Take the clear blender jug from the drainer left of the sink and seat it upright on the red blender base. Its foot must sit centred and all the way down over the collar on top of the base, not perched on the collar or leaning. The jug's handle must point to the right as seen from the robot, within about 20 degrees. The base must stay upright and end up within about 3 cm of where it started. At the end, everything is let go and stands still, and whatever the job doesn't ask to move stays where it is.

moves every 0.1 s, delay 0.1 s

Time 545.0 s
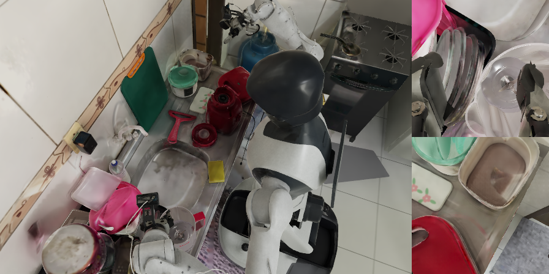C560 R518747541421560486487506599121e618735498 L457749318490576565599501513055e532733248

L501502500
hold
Le501495499
L500510500499502499500
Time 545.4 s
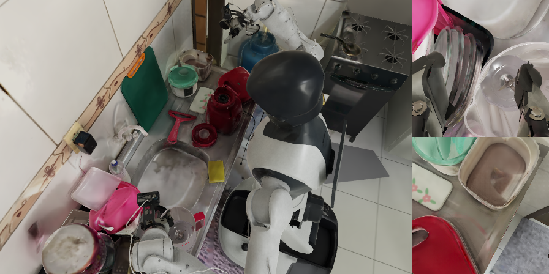C560 R518747541421560486487506599121e618735498 L457749319491576565599501512055e532732248

L500519499496503499500
L501529499496504499500
L501535500497504499500
L502531500498503499494
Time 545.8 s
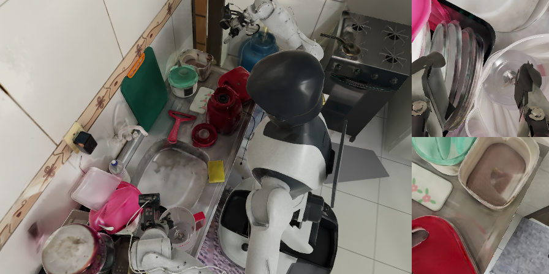C560 R518747541421560486487506599121e618735498 L457760318494579561600502508054e532732248

L503524500499503499494
L503512501500502499476
L502503501501501500479
L501499500501500500475
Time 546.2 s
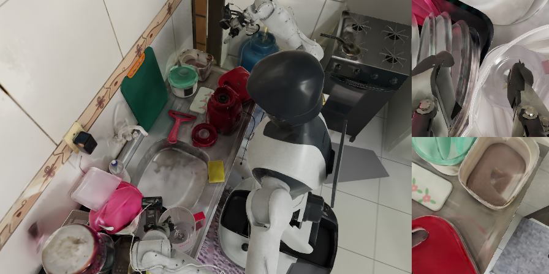C560 R518747541421560486487506599121e618735498 L457765318496580560600501506032e532734248

L502499500500500500485
L502500500500500500484
L502499500501500500491
L501499500501500500485e502496499
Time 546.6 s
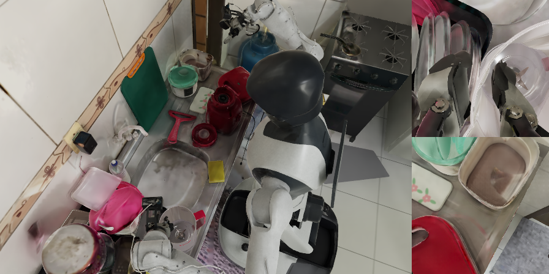C560 R518747541421560486487506599121e618735498 L458765318496579561600500506012e533735248

L501499500500500500489e502496499
L500500500500500500493
L500500500500500500493
L500500500500500500493
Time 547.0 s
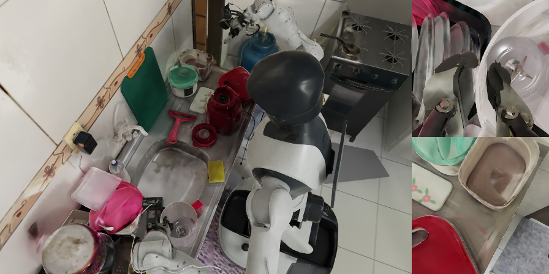C560 R518747541421560486487506599121e618735498 L458765318496579561600500506008e533735248

hold
hold
hold
hold
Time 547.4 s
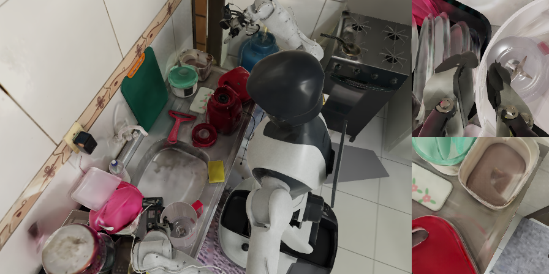C560 R518747541421560486487506599121e618735498 L458765318496579561600500506008e533734248

L500492501
L501485501500498498493
L502473508501496497494
L504464516502496497494
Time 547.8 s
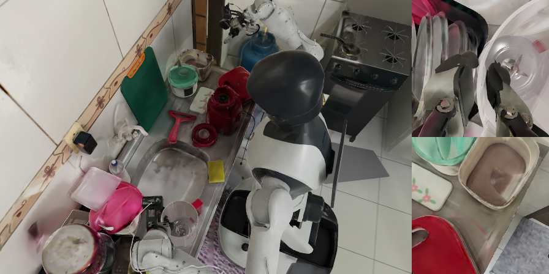C560 R518747541421560486487506599121e618735498 L459759320497580561599496510007e531731248

L510465533501497499494
L514468547500497500494
L518471556
L518473558501499501494
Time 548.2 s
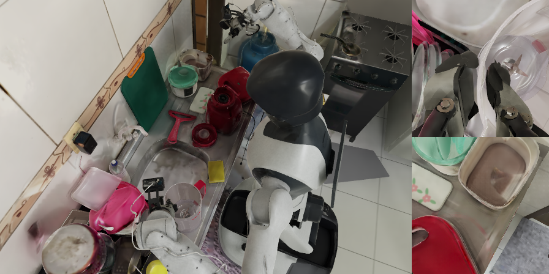C560 R518747541421560486487506599121e618735498 L463748335496579561599494514007e526725250

L519474559501498501494
L519474558
L520474558500499501494
L519474558500498501494
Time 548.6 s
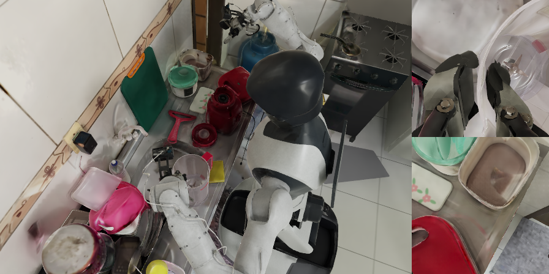C560 R518747541421560486487506599121e618735498 L470738359494579561598494518007e517712256

L519474558500498501494
L518474557
L518474558500498501494
L517473558500497501494
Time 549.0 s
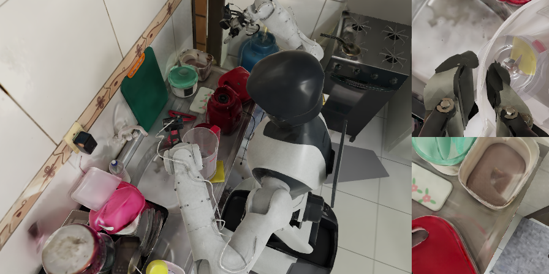C560 R518747541421560486487506599121e618735498 L478729382492579560598494521007e509694269

L518473558500498501494
L517474558501498501494e501454551
L517476560501497501494e506456553
L515479559500496502494
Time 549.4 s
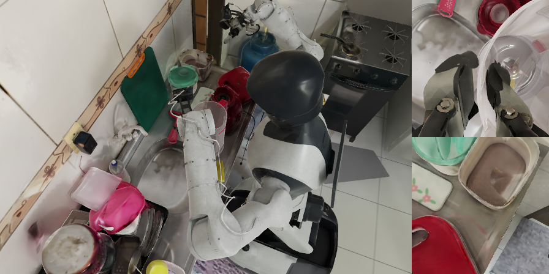C560 R518747541421560486487506599121e618735498 L486721406490580560597494524007e506678289

L517482561501497501494
L519483562501497501494
L520488562501497501494e519477561
L521490563501497500494e524481561
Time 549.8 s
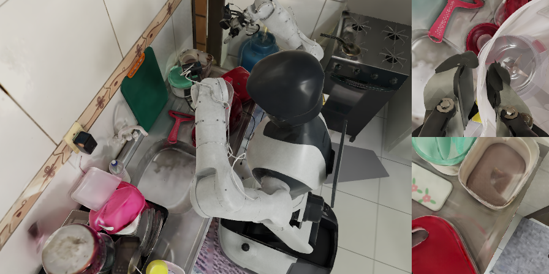C560 R518747541421560486487506599121e618735498 L494716431487580559596494528007e509668313

L517492559501496501494
L515494558501496501494
L515495549501497500494
Re500500500 L509495526e511501525
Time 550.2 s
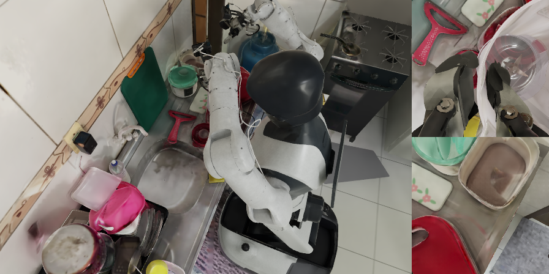C560 R518747541421560486487506599121e618735498 L501715453484580558595496532007e516665333

Re500500500 L501494508e501501506
L502494516
Re500500500 L503495516e499506513
L506496514501499500494
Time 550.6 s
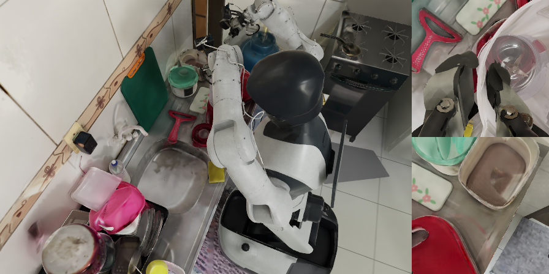C560 R518747541421560486487506599121e618735498 L503715458483580558594496533007e518667342

L503495513
L503496510
L500496504
L499495501
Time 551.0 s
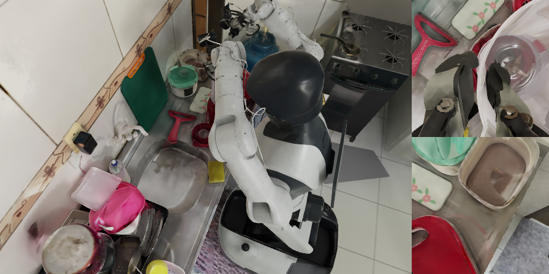C560 R518747541421560486487506599121e618735498 L504715461483580558594496534007e518668345

L499495501
L499496501
L499496501
L499497501
L500497500
L500498500
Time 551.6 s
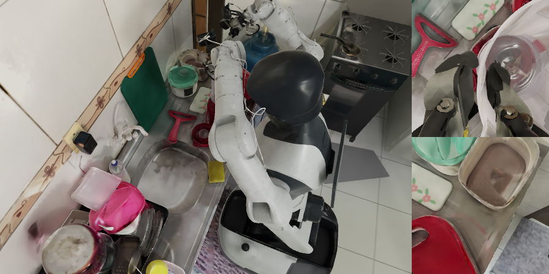C560 R518747541421560486487506599121e618735498 L503714461483580558594495534007e518668345

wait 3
L499501502
L499503504
L499509506500499501494
L499514507
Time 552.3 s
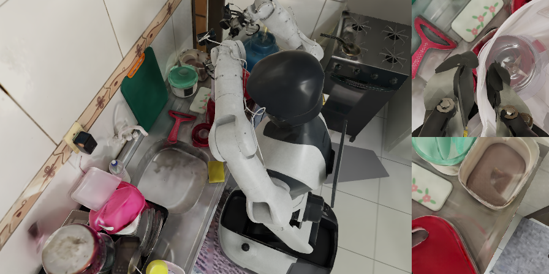C560 R518747541421560486487506599121e618735498 L503715463482579559594495535007e519668346

L499518503499497501494e510497505
L499520499499495500494e512495503
L498519496499495502494
L499520496499496501494
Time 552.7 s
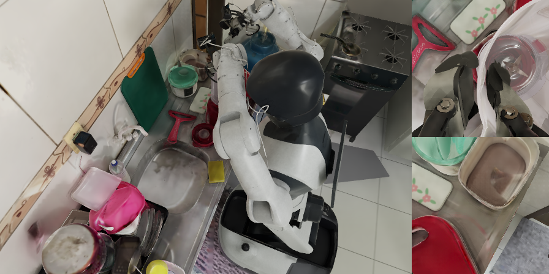C560 R518747541421560486487506599121e618735498 L503722463478579558591496541007e521667347

L501520496499496500494
L501518496499496500494
L501514497e506498502
L501511498e507497502
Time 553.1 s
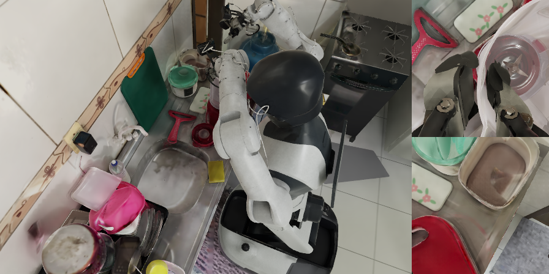C560 R518747541421560486487506599121e618735498 L504727462476579557589495544007e522667347

L499505499
L499503499
L499503499
L499504499
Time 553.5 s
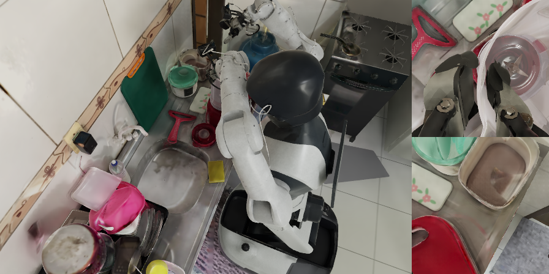C560 R518747541421560486487506599121e618735498 L503728462475579557590496544010e523667348

L499504499
L499503499
L499503499
L499502499
L500502499
L500502499499499500530
L500502499499499500530
L500501500500499500523
L500499500501500500506
L501499500
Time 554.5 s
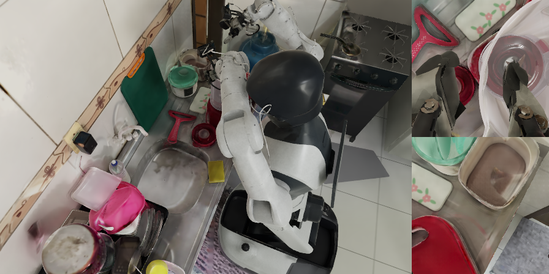C560 R518747541421560486487506599121e618735498 L503728462474579556589497545035e523667348

hold
hold
Re500500500 Le496502500
L501492501500503500500
L500487500499506500500
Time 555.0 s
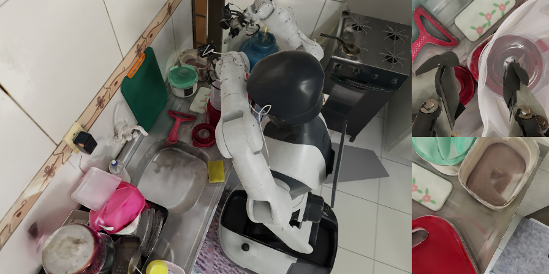C560 R518747541421560486487506599121e618735498 L503728462476579556590497543036e522667347

Re500500500 L499489501500504501510e498500497
L498481501500507502510
Re500500500 L500485500500506501507e495501496
L496477501501508502500
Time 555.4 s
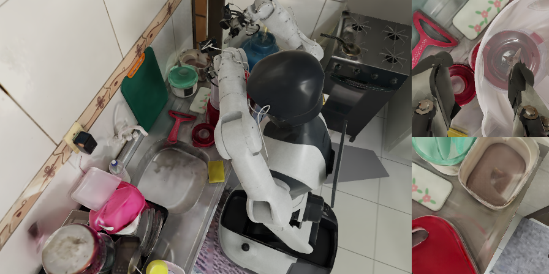C560 R518747541421560486487506599121e618735498 L503721462480579558594499535045e521667346

L485479497499512502509
L470476496500512502509
L463486494500507501510
L465494494500505500506
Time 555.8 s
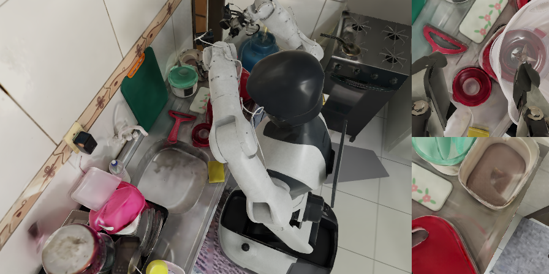C560 R518747541421560486487506599121e618735498 L496714461488579560598501519055e518668344

L474498495500503500505
L480498497501501500500e497502499
L490500498e501500500
L494500499
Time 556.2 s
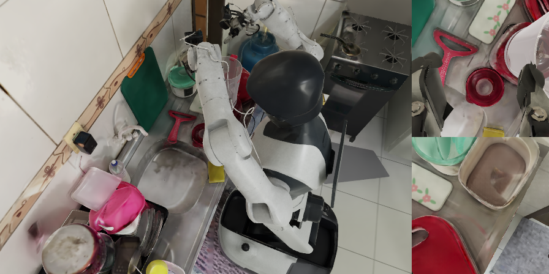C560 R518747541421560486487506599121e618735498 L488713460490579560599500516059e515669343

hold
hold
hold
hold
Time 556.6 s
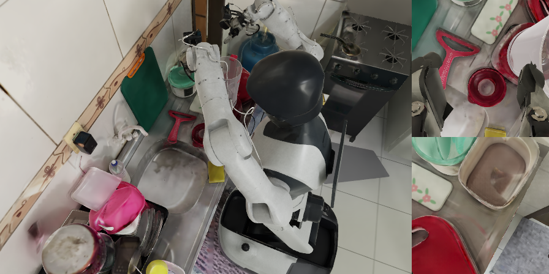C560 R518747541421560486487506599121e618735498 L488713460490579560599501516059e515669343

hold
hold
hold
hold
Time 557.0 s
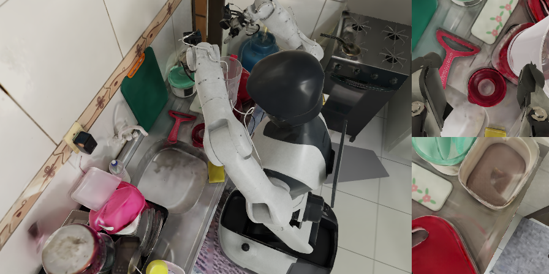C560 R518747541421560486487506599121e618735498 L488713460490579560599501516059e515669343

hold
hold
hold
hold
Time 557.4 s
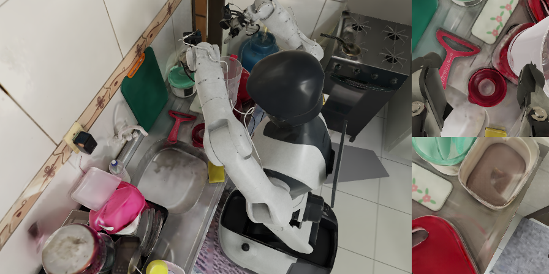C560 R518747541421560486487506599121e618735498 L488713460490579560599501516059e515669343

done
